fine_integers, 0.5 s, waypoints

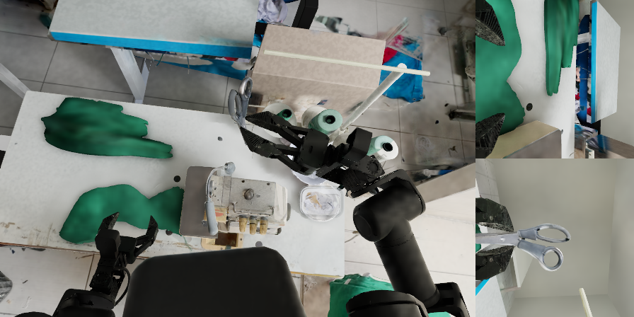R 384 -82 506, 42 91 7, 91 -41 -6, 24. L 274 219 118, 81 -13 -58, -14 -99 2, 95. Camera 142 -8 1080, 29 -9 -95, -5 -100 8
38406,-8209,50643,-14694,-8831,-15207,2363,27360,21861,11817,27081,-1824,14038,9460

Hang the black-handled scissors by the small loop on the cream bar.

44154,-4476,55044,-12506,-7499,-16392,0,27360,21861,11817,27081,-1824,14038,9460
